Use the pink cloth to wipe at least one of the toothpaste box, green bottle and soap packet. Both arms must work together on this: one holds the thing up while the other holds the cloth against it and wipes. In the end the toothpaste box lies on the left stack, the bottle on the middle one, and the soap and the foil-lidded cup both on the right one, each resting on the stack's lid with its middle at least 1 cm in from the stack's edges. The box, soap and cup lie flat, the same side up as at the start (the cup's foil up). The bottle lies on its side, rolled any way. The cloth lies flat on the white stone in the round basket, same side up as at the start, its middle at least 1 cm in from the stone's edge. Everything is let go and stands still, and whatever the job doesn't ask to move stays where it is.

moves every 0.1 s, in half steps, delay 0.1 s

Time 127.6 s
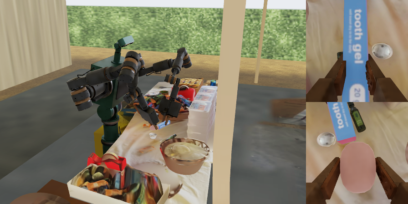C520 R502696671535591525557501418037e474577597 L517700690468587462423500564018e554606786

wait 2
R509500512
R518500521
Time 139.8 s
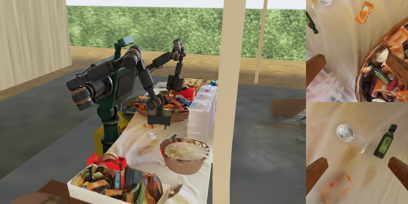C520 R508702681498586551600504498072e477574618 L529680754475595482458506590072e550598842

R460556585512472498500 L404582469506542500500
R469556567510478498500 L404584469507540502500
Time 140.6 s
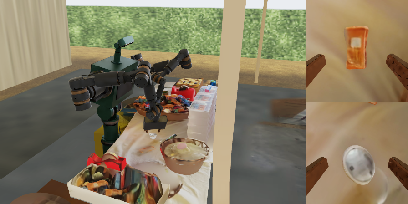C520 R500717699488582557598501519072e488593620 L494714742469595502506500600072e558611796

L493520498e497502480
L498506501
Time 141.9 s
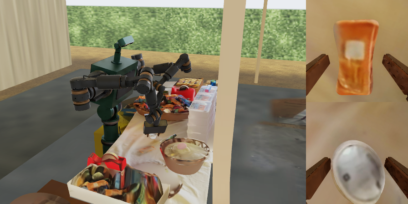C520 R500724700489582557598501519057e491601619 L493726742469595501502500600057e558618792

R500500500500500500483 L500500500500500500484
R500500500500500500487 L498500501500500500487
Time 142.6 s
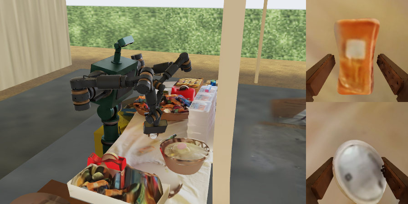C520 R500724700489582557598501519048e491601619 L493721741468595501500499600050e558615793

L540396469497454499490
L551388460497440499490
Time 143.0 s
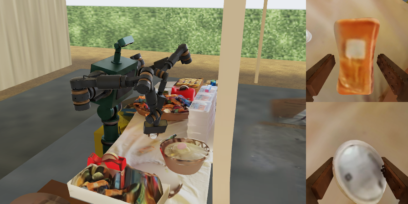C520 R500724700489582557598501519048e491601619 L501700735470595489463499593050e556600804

L570402451499424496490
L572410453499426496490
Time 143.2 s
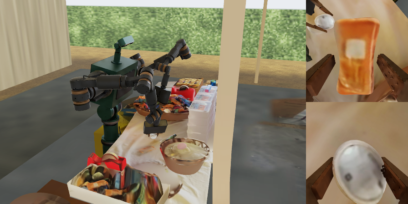C520 R500724700489582557598501519048e491601619 L508690730475595482438498578050e553592809

L572416453499426498490
L574422452499426498490
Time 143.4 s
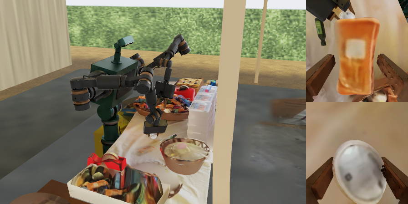C520 R500724700489582557598501519048e491601619 L516680725481595476418499558050e549584811

L578428451499426498490
L579432448499426498490
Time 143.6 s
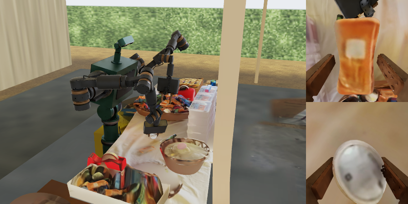C520 R500724700489582557598501519048e491601619 L524673720489595472405499532050e544578811

L583438447499424498490e443434459
L587444447499424498490e440440447
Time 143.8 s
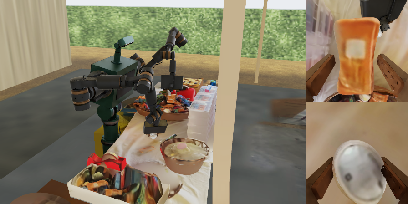C520 R500724700489582557598501519048e491601619 L532666714498595470400499504050e539571808

L594452443501426497490
L599456439501426497490
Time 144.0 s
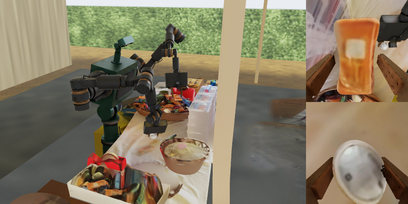C520 R500724700489582557598501519048e491601619 L542660708507595470403499475050e533566802

L605470437499428498490
L608482435499430498490
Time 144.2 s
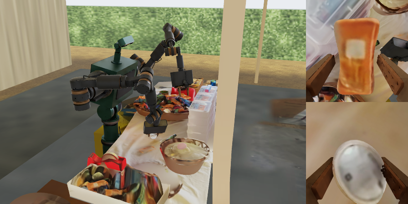C520 R500724700489582557598501519048e491601619 L553656702515595473414499449050e529564792

L596502442502444499490
L583518447502456499490
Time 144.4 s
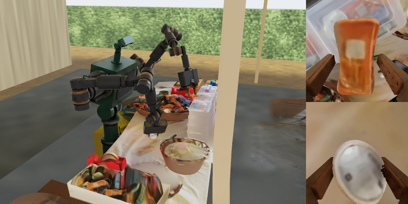C520 R500724700489582557598501519048e491601619 L567654694523595479432500426050e527567779

L552530466500472500490
L524534483500488500490
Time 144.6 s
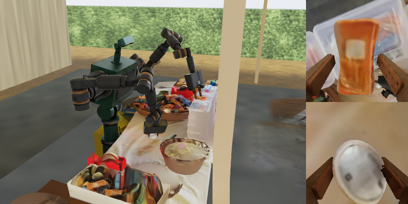C520 R500724700489582557598501519048e491601619 L572656690525595481440500420050e527570774

L509520497
L502506499
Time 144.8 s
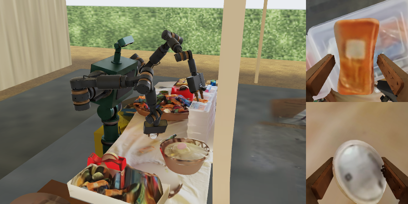C520 R500724700489582557598501519048e491601619 L574659689525595483443500418050e527572771

hold
hold
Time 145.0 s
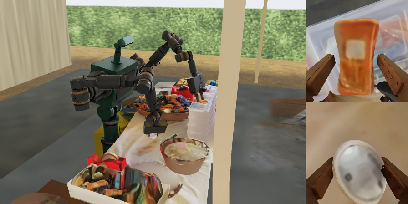C520 R500724700489582557598501519048e491601619 L574660689525595483443500418050e528573771

hold
L503508503
L506518504
L506520506
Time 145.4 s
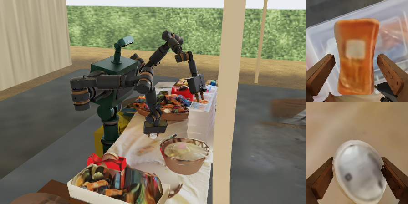C520 R500724700489582557598501519048e491601619 L574660689525595482443500418050e528573771

L506520506
L504512505500500500520
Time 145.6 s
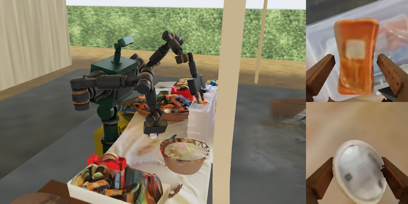C520 R500724700489582557598501519048e491601619 L575662690525595482443500418050e528573771

L501504502500500500520
L500500500500500500513
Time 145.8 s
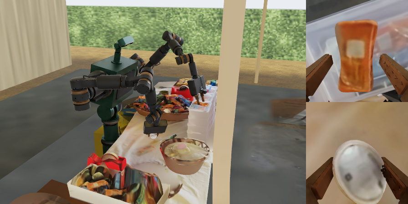C520 R500724700489582557598501519048e491601619 L575664690525595482443500418061e529574771

hold
hold
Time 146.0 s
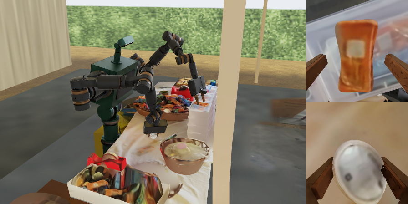C520 R500724700489582557598501519048e491601619 L575664690525595482443500418069e529574771

hold
R502484499 L499484503
R502468499 L496468508
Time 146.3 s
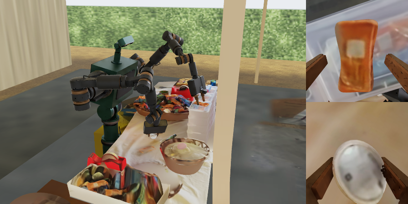C520 R500724700489582557598501519048e491600619 L575664690525595483443500418069e528574771

R513438495500504500490 L478462538503510501492
R523414492500508500490 L460458566503520501492
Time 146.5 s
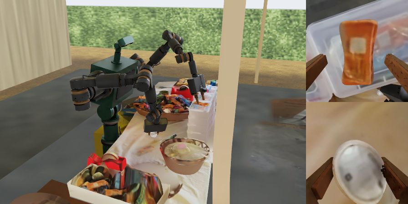C520 R501717700489581557598501517048e488594620 L573659694524595483441501420065e528570776

R541396483499514498490 L438476588505534502495
R550384480499518498490 L426498601506546504500
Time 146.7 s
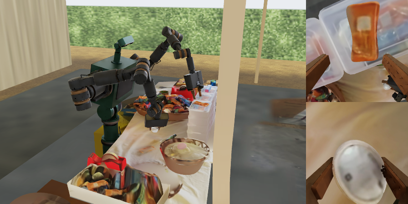C520 R503710699491581557599501514048e485587621 L569657701522596482434501425062e528566783

R560382478499520498490 L417526594506552504500
R566386476499522498490 L414546584504554505500
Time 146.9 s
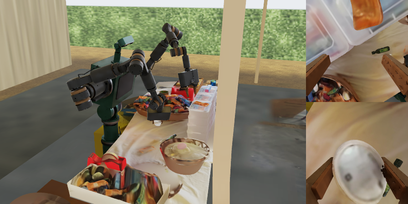C520 R508697697494581558600502507048e479577623 L560658711517597481421502438061e529563794

R575392471499524496490 L412572555504558505500
R578396470499524496490 L415590531501560504500
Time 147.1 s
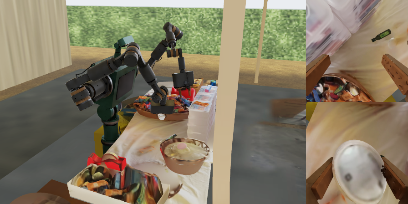C520 R515686695499581558600502499048e473569625 L551664719512597479410502456061e532563802

R584400467499524498490 L424604496499562504500
R590406467499524498490 L435610466499562504500
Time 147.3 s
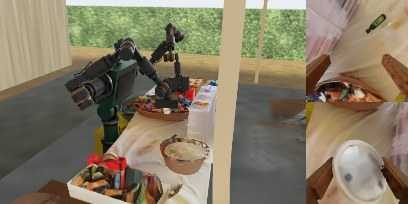C520 R524675692505581558599502489048e468563626 L543674720506597477402501479061e536567803

R600418464497524499490 L447612443499560504500
R605426460497524499490 L455608429497558503500
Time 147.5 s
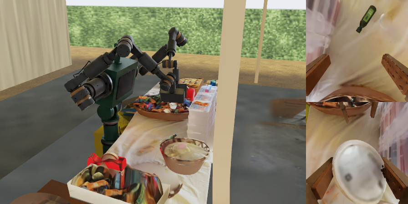C520 R534665688510581557598502480048e466561628 L537685716499597476400500502061e541575798

R610444458499522498490 L466604417493554505500
R617458458499520498490 L473602414493552505500e539624426
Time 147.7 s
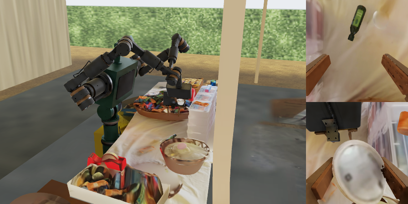C520 R545658684516582555596501471048e467563630 L533696707493597475403499524061e546585790

R607486461499516498490 L478594423494542502500
R594506466499512498490 L482584432494532502500
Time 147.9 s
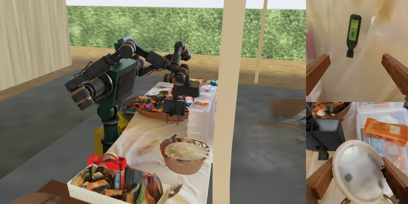C520 R557654679520582554593501464048e471567630 L531706698488596474409500541061e549597782

R558522479500508500490 L489562457496518501500
R528530490 L493546479499506503500
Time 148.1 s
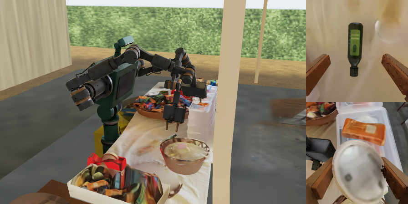C520 R566655676523582553592500460048e476573629 L530714692485595473414500550061e550606777

R509520497 L499522492
R502506499 L499506498
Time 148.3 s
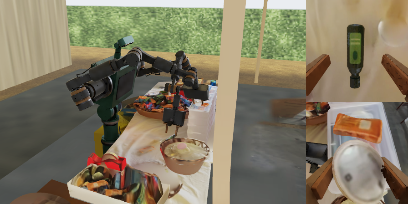C520 R568658675523582553592501460048e478575629 L529717690484595473414500552061e550610775

hold
hold
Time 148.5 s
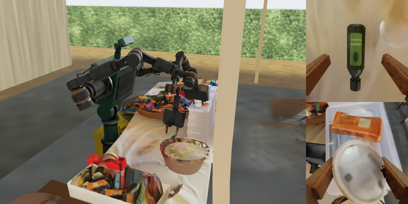C520 R568659675522582553592501460048e478576629 L529718690484595473414500552061e551611775

R500508500 L498508494500502500500
R501516502 L497518491500504500500
R501518502 L495526491500502500489
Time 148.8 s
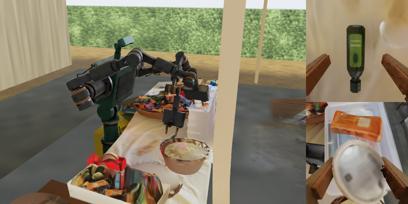C520 R568659675523582553592500460048e478576629 L529719689483595473415500553061e550611774

R501518504 L496530495500500500489
R501510502500500500520 L497528499500500500495
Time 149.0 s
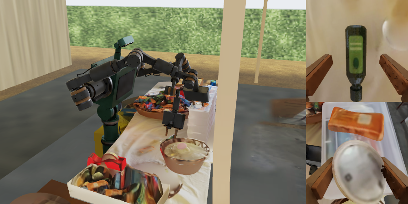C520 R568661675523582553592500460048e479577629 L528722688483595474415500553054e550613773

R498504501500500500520 L498526501
R498502501500500500514 L498514501502500499460
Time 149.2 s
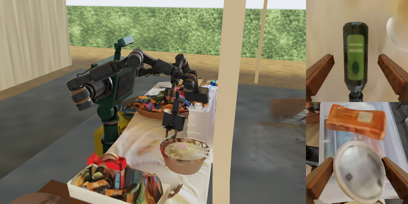C520 R568662675523582553592500460059e479577629 L528724688483595473416500554052e550615772

L498506501502500499460
L500500500500500500469
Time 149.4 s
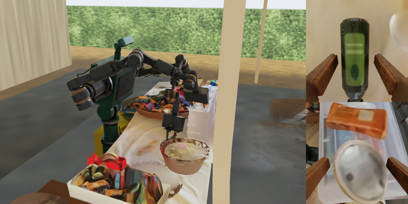C520 R568662675523582553592500460067e479577629 L528726688484595474416500554031e550616771

L500500500500500500481
L500500500500500500487
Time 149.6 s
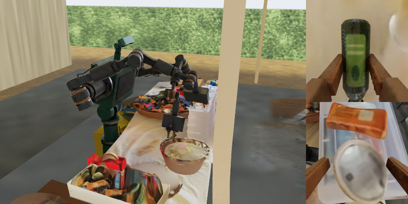C520 R568662675523582553592500460067e479577629 L528726688484595474416500554025e550616771

L500500500500500500487
R500486500 L501484502500500500487
R500472500 L499466503
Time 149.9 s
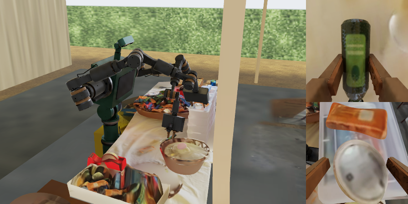C520 R568662675523582553592501460067e479577629 L528726688484595474416500554025e550615771

R501446497 L500432511
R499426496 L497406520
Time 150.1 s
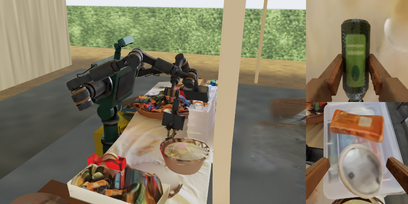C520 R568658676522582553592501460067e478576629 L528721689484595474416500554025e550612773

R498418488 L505384530498502501490
R493418481 L510374539
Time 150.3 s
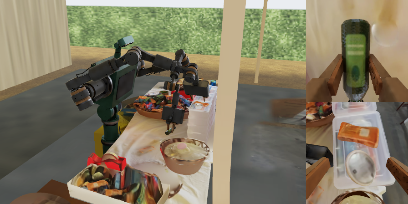C520 R568650675522582553592501460067e476573629 L527710692483595475416499554025e550606777

R496440482 L522372543
R497462486 L532374546499502498490
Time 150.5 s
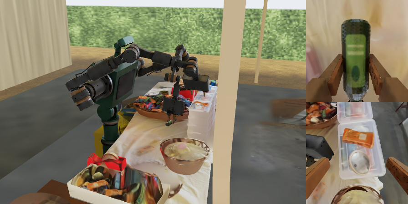C520 R567641673523582553592500460067e474571629 L529694698483595475416499554025e551598787

R497482492 L547378547
R499494498 L557382545
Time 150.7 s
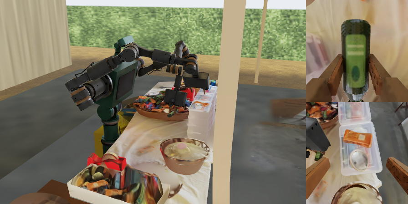C520 R567639672523582553592500460067e474570628 L532685702483595475417499555025e551594793

L571392544497500499490
L581400543
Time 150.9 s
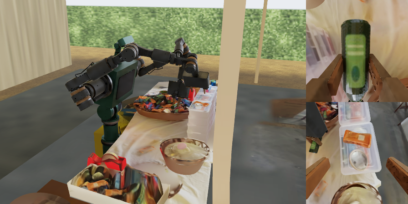C520 R567639672523582553592500460067e473570628 L539673707483595476417499556025e551590800

L598416541498502501490
L610428539
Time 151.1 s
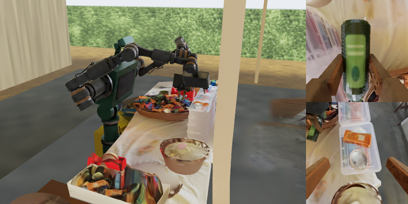C520 R567639672523582553592500460067e473570628 L548663712483595475418500557025e551589805

L619452536
L625470533
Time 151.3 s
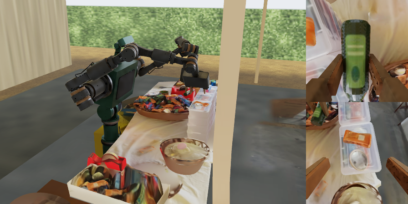C520 R567639672523582553592500460067e473570628 L560655716483595475418500557025e551589807

L614500527
L600520519500500500490
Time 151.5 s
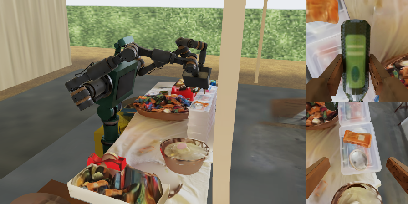C520 R567639672523582553592500460067e473570628 L574653719483595474418501557025e552592806

L562532512
L529534504
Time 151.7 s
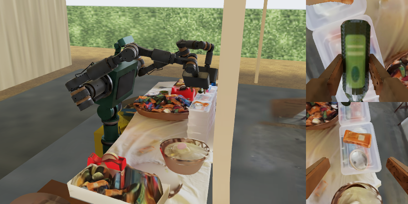C520 R567639672523582553592500460067e473570628 L583655721483595474418501557025e554595803

L509520501
L502506499
